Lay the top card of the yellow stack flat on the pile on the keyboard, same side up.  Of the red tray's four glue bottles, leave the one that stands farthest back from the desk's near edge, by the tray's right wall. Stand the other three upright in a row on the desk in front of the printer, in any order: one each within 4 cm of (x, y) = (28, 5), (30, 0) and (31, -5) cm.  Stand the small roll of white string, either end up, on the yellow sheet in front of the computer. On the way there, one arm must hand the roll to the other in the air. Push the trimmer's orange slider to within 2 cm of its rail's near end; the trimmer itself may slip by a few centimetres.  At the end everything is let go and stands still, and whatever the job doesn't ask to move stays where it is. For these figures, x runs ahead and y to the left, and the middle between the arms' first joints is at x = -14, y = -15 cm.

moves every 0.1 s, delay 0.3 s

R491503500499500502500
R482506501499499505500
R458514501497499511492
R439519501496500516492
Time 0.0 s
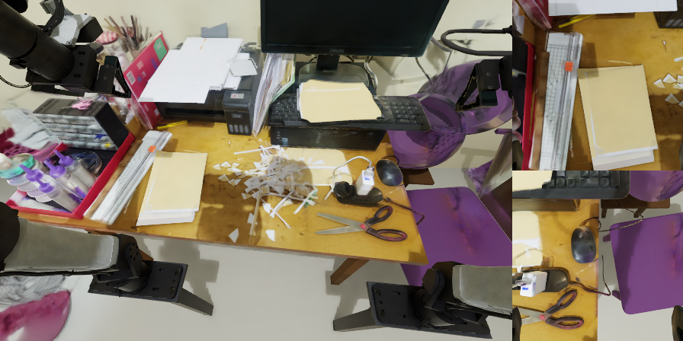C553 R594570333505590544600499491098 L419566351504588548599502488098

R423522501496501521489
R419521501496503524493
R416521499495504526490
R415521498493505526493
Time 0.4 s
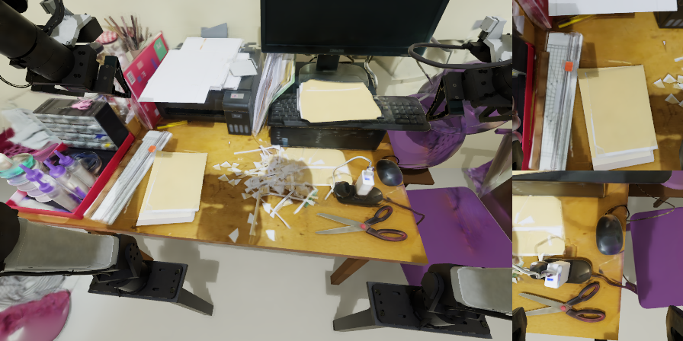C553 R580576334495592538600507496089 L419566351504588548599502488098

R414521496491505527490
R414522496490504527493
R414525496488504527490
R414528495486503526493
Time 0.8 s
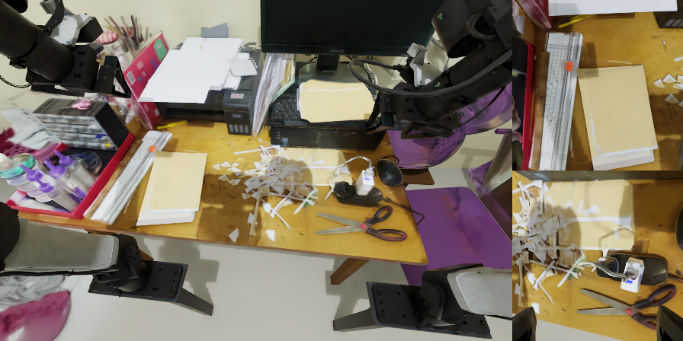C553 R549586335471589534595531499075 L419566351504588548599502488098

R415528494485502525490
R417528492484501525493
R418529491484500524490
R419531490484499523493
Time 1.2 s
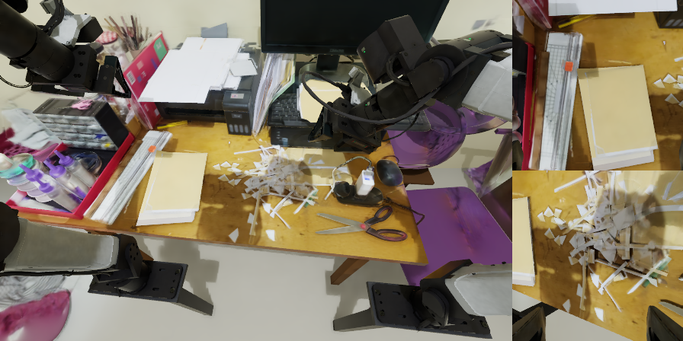C553 R521595337448581529584555498063 L419566351504588548599502488098

R426534489485497521493
R433537489485496518500
R442539489487494515500
R447538489489492514500
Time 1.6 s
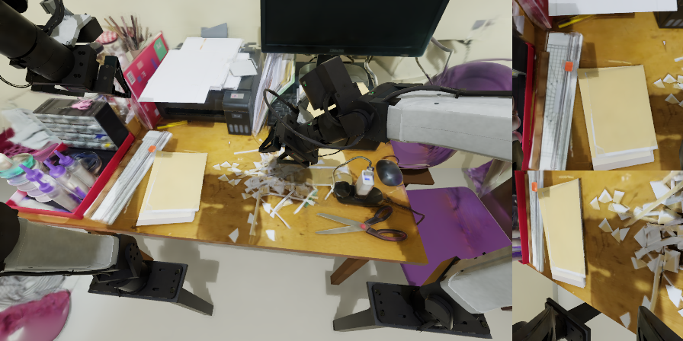C553 R496603338430568523569572497053 L419566351504588548599502488098

R451540488492490513500
R452542488493489513500
R455543487494489512500
R456540488495488511500
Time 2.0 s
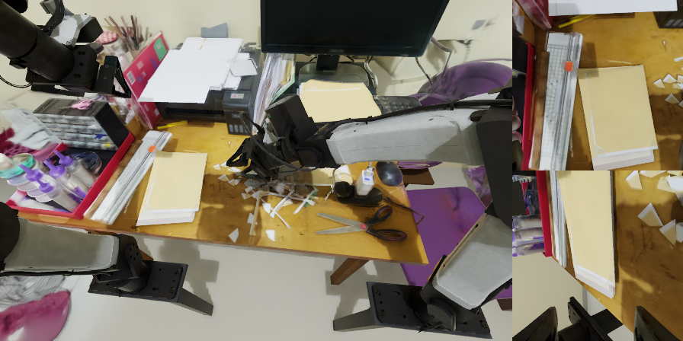C553 R474617338416553513553585497051 L419566351504588548599502488098

R463526491496491509500
R469513495498493508500
R476504498499495506500
R479504500500497505500
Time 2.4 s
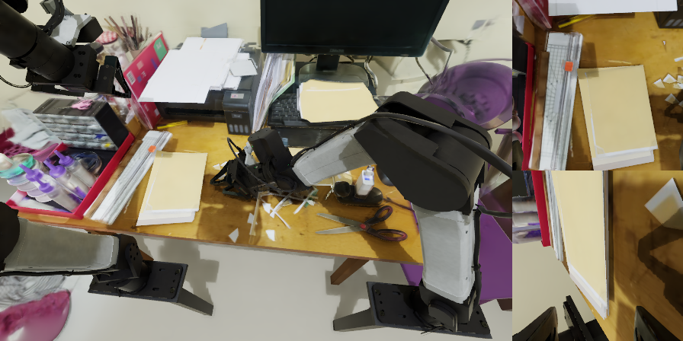C553 R463633336411545504545589498051 L419566351504588548599502488098

R482505499500497504500
R485509498
R489509497
R492509496
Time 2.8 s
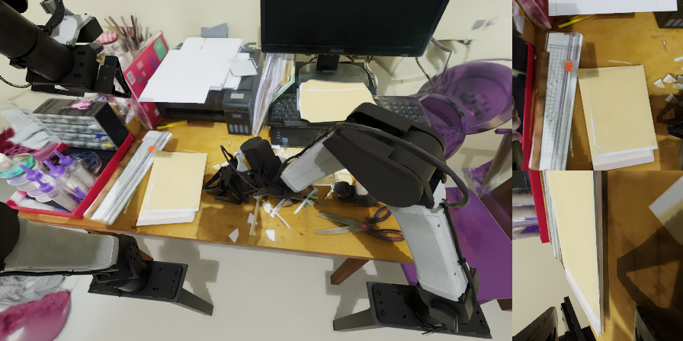C553 R457637335409541501541591499050 L419566351504588548599502488098

R494509496
R494509496
R494509496
R496509496
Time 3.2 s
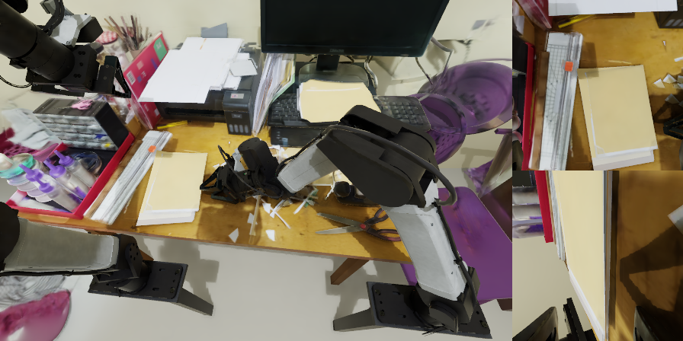C553 R455637336408538500538592500050 L419566351504588548599502488098

R499508496
R501508497
R501508497
R501508497
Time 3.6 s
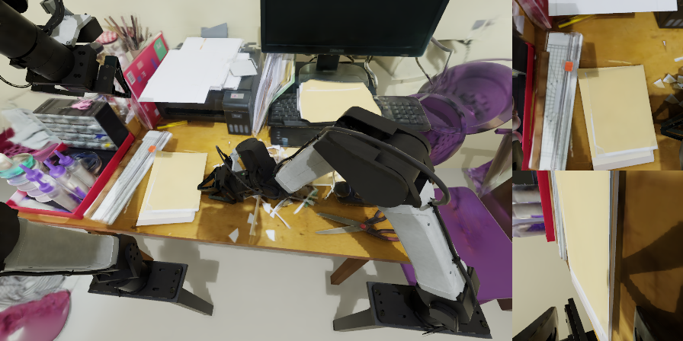C553 R453637336407537499537593501050 L419566351504588548599502488098

R501507498
R502507498
R502507498
R502507498
R502506498
R502507498
R502507498
R502506498
R502507498
R502507498
R498506498
R494505498
R489504499
R487503499
R488502501
R490502502
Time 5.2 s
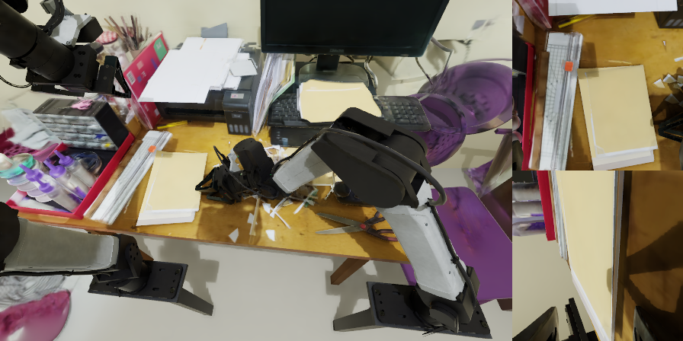C553 R451637335407537498537593501049 L419566351504588548599502488098

R494502503
R498502504500503499500
R500502504500503499500
R501502504500503498500
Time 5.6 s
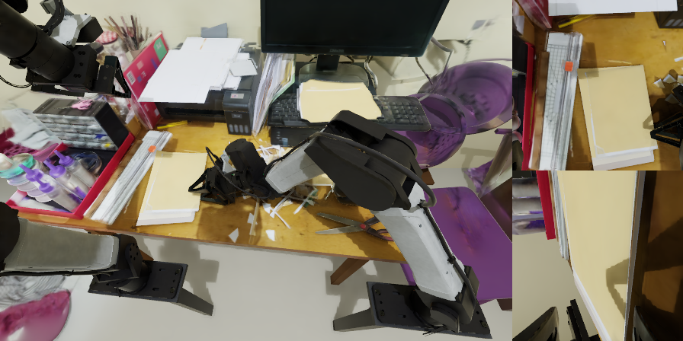C553 R447637334407537496538593500049 L419566351504588548599502488098

R501503504501503498500
R501502504
R501502504
R501502504
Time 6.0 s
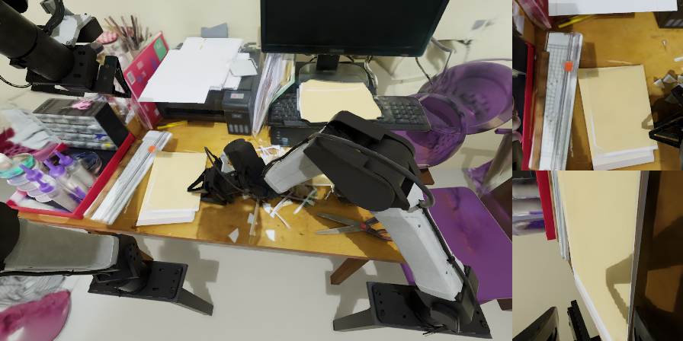C553 R447637334407538497538593500049 L419566351504588548599502488098

R502502504
R502502504
R502502504
R502502504
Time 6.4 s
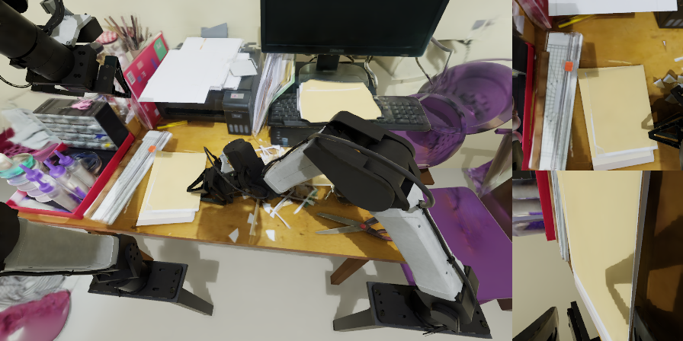C553 R446637334408538497538593500049 L419566351504588548599502488098

R502502504
R502502504500502499460
R502502504500502499460
R500495504502501501471
R500492504502501502490
R500492504502501502495
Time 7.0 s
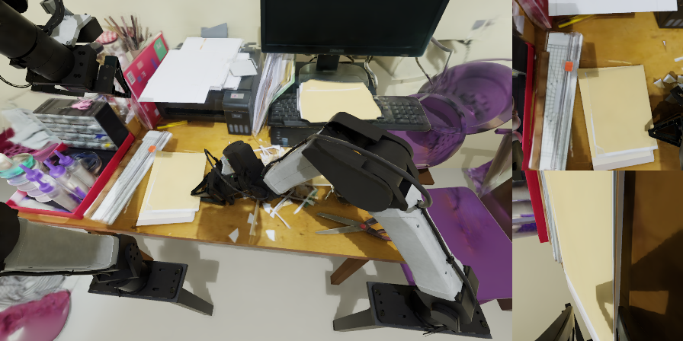C553 R447639334409541497541591498019 L419566351504588548599502488098

R501492504501501502495
R501493504501500501495
R503486503500500504496
R503477502500500507496
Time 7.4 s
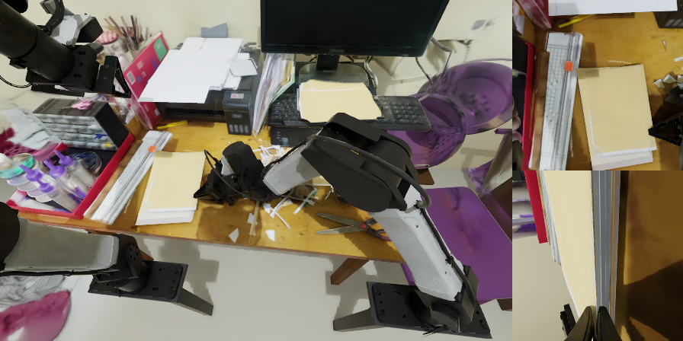C553 R447639334408540498540592499005 L419566351504588548599502488098

R503463500500500512496
R503449501499500516496
R502446502499499516496
R501447503499498514497
